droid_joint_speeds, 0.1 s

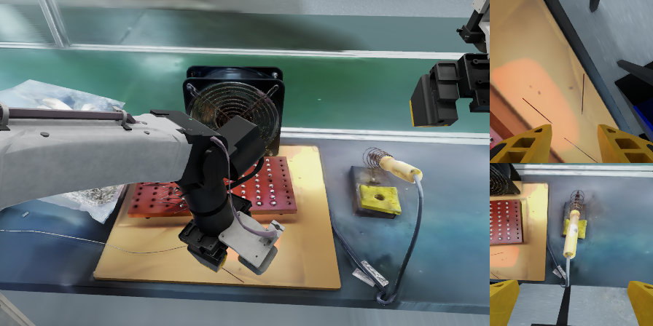R joints -12 77 98 -84 -7 -12, 276 -270 318, 48 2 -88, 3 -100 -1, 93. L joints -39 92 60 -52 7 82, 221 30 80, 2 -16 -99, -86 51 -11, 39. Camera -72 -14 573, 71 4 -71, 5 -100 0

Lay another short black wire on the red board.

[0.00, -0.01, -0.01, 0.00, 0.00, 0.00, 0.00, 0.00, 0.01, 0.00, -0.01, 0.00, 0.00, 0.59]
